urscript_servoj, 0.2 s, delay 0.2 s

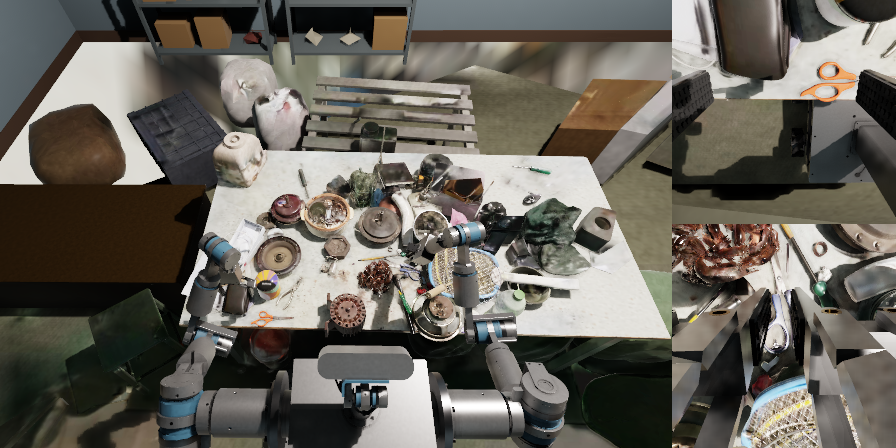R joints 148 -85 -99 -80 21 116 -52, 560 -217 147, 32 15 -94, 88 -40 23, 14. L joints -123 -80 110 -116 -31 140 -37, 417 395 148, 1 0 -100, -1 -100 0, 93. Camera -113 42 1372, 56 1 -83, 1 -100 -1
servoj([2.5754, -1.4828, -1.7320, -1.3941, 0.3651, 2.0218, -0.9107]) # right
rq_move(216) # right
servoj([-2.1430, -1.3929, 1.9265, -2.0218, -0.5386, 2.4461, -0.6397]) # left
rq_move(1) # left

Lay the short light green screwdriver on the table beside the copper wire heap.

servoj([2.5539, -1.4984, -1.7386, -1.4092, 0.3322, 2.0222, -0.8607]) # right
rq_move(215) # right
